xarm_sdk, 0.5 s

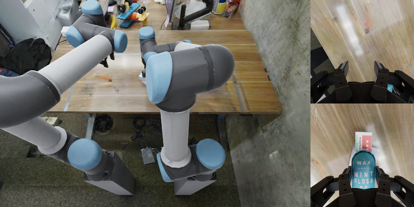R 505 5 95, 1 0 -100, -91 41 -1, 43. L 479 212 232, 0 0 -100, 91 -42 -1, 52. Camera -198 -48 918, 52 2 -86, 0 -100 -2
right.set_servo_cartesian([504.8, 5.4, 95.5, -179.7, 0.0, -114.1])
right.set_gripper_position(432)
left.set_servo_cartesian([479.2, 212.4, 232.2, -179.7, -0.2, 65.4])
left.set_gripper_position(518)

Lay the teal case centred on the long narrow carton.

right.set_servo_cartesian([504.1, 2.4, 89.4, -179.8, -0.2, -114.2])
right.set_gripper_position(322)
left.set_gripper_position(520)
